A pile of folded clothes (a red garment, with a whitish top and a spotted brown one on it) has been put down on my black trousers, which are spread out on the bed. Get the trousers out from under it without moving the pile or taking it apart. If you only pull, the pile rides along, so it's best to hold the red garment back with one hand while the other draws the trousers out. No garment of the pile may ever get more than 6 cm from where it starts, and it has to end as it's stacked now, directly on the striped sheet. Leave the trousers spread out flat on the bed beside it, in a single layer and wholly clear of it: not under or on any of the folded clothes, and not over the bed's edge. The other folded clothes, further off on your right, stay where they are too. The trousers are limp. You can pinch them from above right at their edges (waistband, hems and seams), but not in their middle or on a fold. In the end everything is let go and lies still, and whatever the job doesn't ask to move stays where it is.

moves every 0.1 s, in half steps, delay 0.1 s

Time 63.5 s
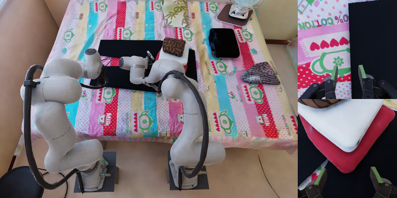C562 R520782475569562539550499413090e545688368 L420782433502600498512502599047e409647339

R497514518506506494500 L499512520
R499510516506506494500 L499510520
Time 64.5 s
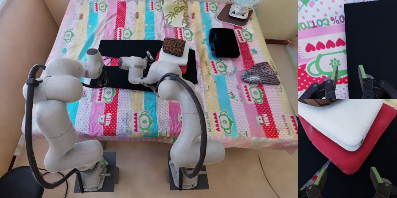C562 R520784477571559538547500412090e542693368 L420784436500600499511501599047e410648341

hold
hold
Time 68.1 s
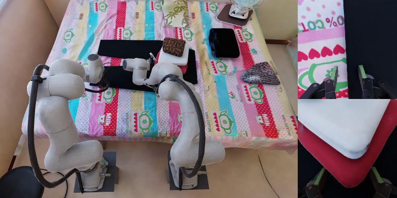C562 R526791480571559538547500412090e543698369 L419796435501600500512500599047e409654347

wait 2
L500504500
L500506500
L500506500500500500460
L500506500500500500460
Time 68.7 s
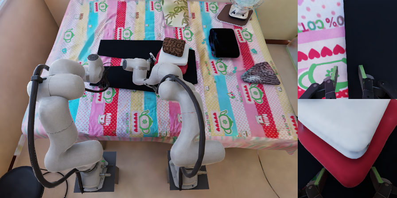C562 R526791480571559538547500412090e543698369 L419796436501600500512500599046e409654347

L500508498500500500460
L499510490498500500466
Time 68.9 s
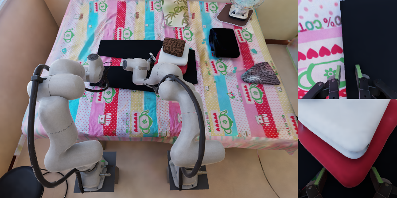C562 R526791480571559538547500412090e543698369 L420795437501600501512498599029e409654347

L499512488496500500476
L501512488496500500486
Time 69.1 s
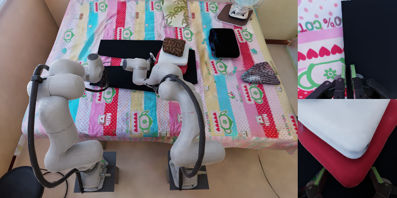C562 R526791480571559538547500412090e543698369 L419795437500600501512499599012e409654347

L501512490498500500490
L501512490498500500490
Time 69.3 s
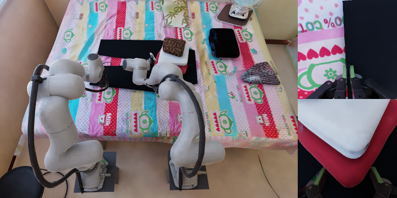C562 R526791480571559538547500412090e543698369 L419795437500600501512499599009e409654347

L501512490498500500490
L501510490
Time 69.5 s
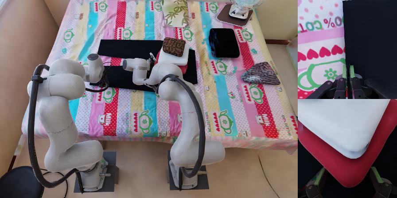C562 R526791480571559538547500412090e543698369 L419795437500600501512499599009e409654347

L501510490
L501508492
L501508492
L501508492
L501508492
L501508492
L501508492
L501508492
L501508492
L501508492
L501508492
L495504486
L491502483
L472494470
L455488457
L429488439
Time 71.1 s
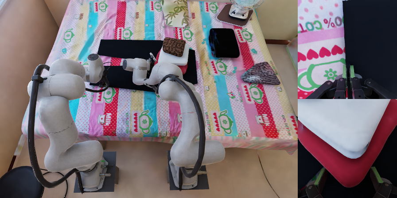C562 R526791481571559538547500412090e543698369 L419795437500600501512499599009e409654347

L408486423
L412488424
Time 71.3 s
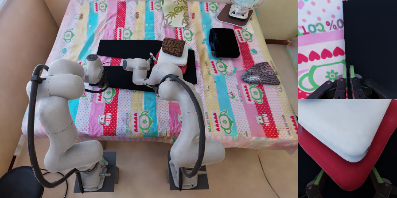C562 R526791480571559538548500412091e543698369 L417795435500600502512498599009e408653346

R506498502 L406488417
R510498501 L406490415
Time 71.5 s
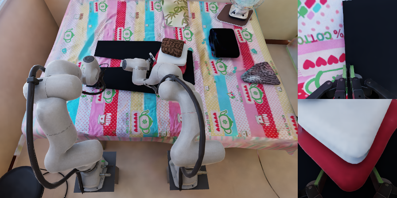C562 R525792480570560538548500412091e543698369 L412795432500600502511498599009e406652344

R510498501 L418490422
R508496501 L422490423
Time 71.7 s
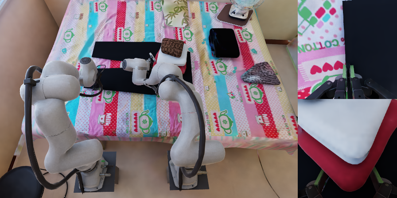C562 R525792480571560538548500412091e543698369 L407795429500600502511498599009e405650342

R506496502 L428488427
R504496502 L433488431
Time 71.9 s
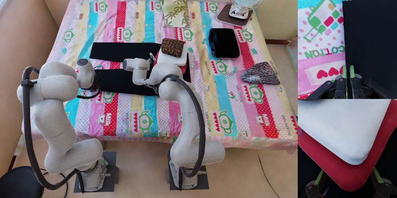C562 R526792480571560538547500412091e543698370 L404795426500600502511498599009e404649341

R500496502 L439490436
R500496500 L445490440
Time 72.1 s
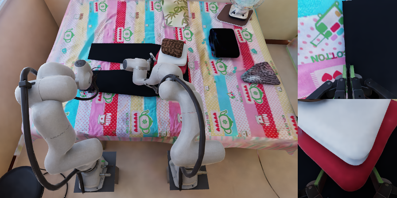C562 R527792480571559538547500412091e543698370 L401795424500600502511498599009e403649340

R498496500 L450490446
R498496500 L454490447
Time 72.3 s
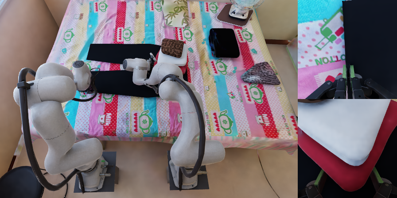C562 R527792480571559538547500412091e543698370 L399795423500600502511498599009e402648339

R498496500 L454488449
R498496500 L454488449
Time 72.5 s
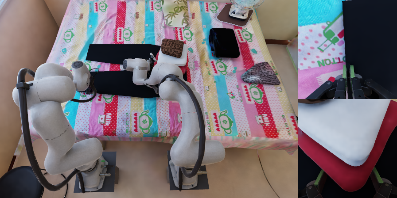C562 R527792480571559538547500412091e543698370 L397795422500600502511498599009e402648338

R498496500 L452488449
R498496500 L456488453
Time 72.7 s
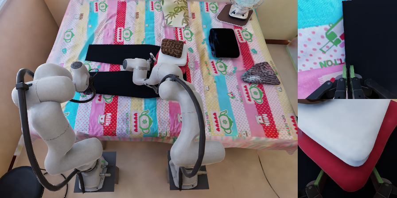C562 R527792480571559538547500412091e543698370 L396795421500600502511498599009e402647338

R498496500 L463488457
L467488460
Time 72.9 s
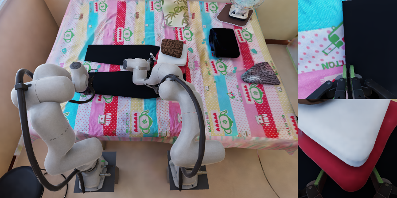C562 R526792480571559538547500412091e543698370 L395795420500600501510499599009e402647338

L471488462
L471488464
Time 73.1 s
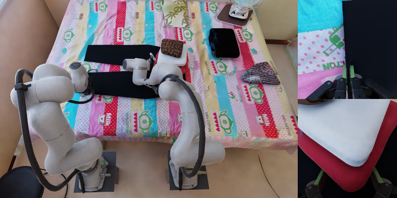C562 R526792480571559538547500412091e543698369 L394795419500600501510499599009e401647337

L471488464
L473488464
L473488464
L473488466
L465484460
R498500500500504500500 L459478455
R498500500500506500500 L435474437498504498491
R498500500500510500500 L416468422498506498491
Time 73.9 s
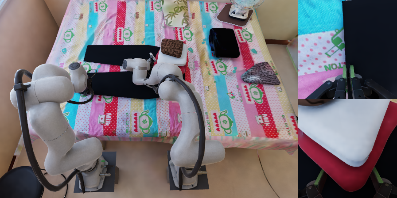C562 R526791481571558539547500412091e543698369 L393795418500600501510499599009e401647337

R496506500498510502500 L424468427498506498490
R496512500498510502500 L420470424498506498491
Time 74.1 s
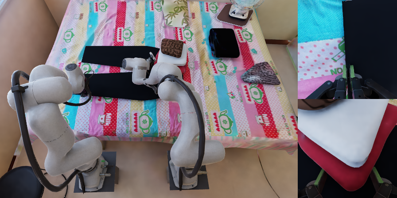C562 R526790481572558538546501411091e542698369 L388794415500600500511500599009e400646335

R498516500496510502500 L420472424500508500490
R500516500496510502500 L435474433500508500490
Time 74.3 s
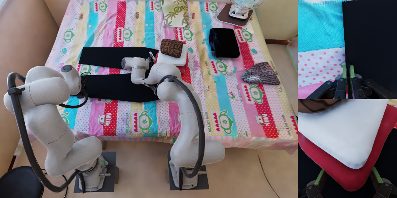C562 R526789481573558537544501410091e541699369 L383794411500600500511500599009e398645333

R502518500496508502500 L429476429500508500491
R502518500496508500500 L422476425500508500490
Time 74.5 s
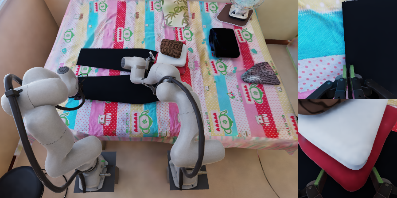C562 R525789481574558535542502409091e540700369 L379794408500600500512500599009e397644331

R502520500494506500500 L431476433502508500491
R502520500494504500500 L424476427502508500491
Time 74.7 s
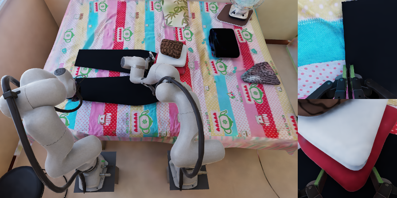C562 R525789481574558534541502409091e539702369 L375793405500600499512501599009e396643330

R502520500494502502500 L420476424502508500490
R504516500 L431478431502508500490
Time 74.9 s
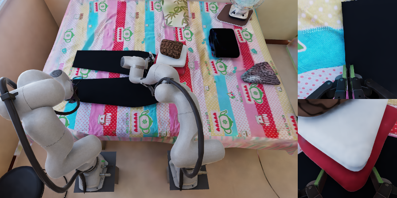C562 R525790481575558533540501408091e538703369 L371793402500600500513500599009e395643328

R504514498 L420478426500508500490
R504512498 L414478420500510500490
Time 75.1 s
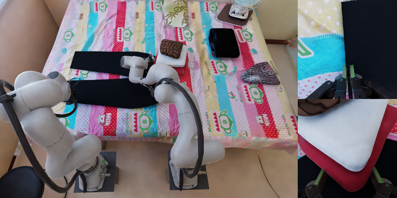C562 R525790481575558533539501408091e538704369 L367793399501600500513500599009e394642327

R502512498 L422478427500510500490
R502510498 L416478424502510500490
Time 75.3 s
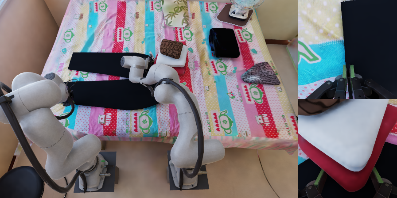C562 R525790481575558532539500408091e538705369 L362793396501600500514500599009e393642326

R502510498 L412476418502510500490
R500508496 L424476427502508502490
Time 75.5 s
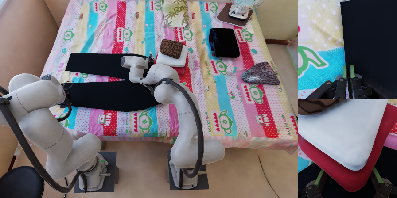C562 R526790481575558532539500408091e538705369 L358793392501600500515500599010e392642324

R500506498 L420476426502510502490
R500504498 L420476426502510502490
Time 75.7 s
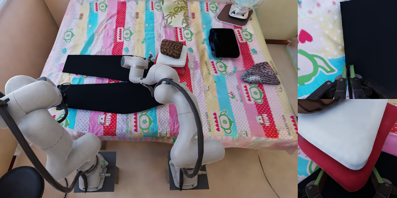C562 R526791481575559532539500408091e538705369 L352793388501600499515500599010e391641323

L433478437502510500490
L429478433502510500490
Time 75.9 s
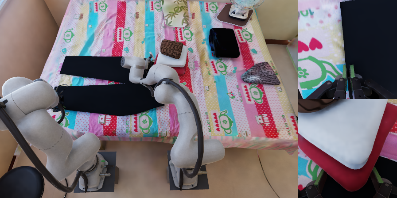C562 R526791481575559531539500408091e538705369 L348793385501600499515501599010e389641322

L425478431502512500490
L437478440502510500490
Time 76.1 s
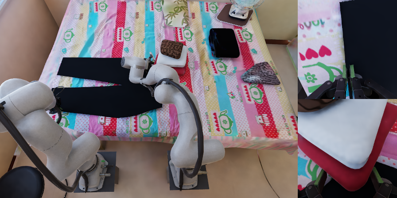C562 R526792481575559531539500408091e538705369 L343793381501600499516501599010e388641320

L429480455502512500490
R496496502 L426480471502512500490
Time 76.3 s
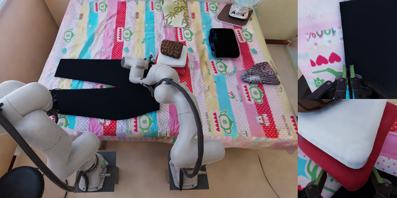C562 R526792481575559531539499408091e538705369 L338793377501600499517501599010e387641319

R496496502 L435482483502512500490
R496496500 L450486506502512498490
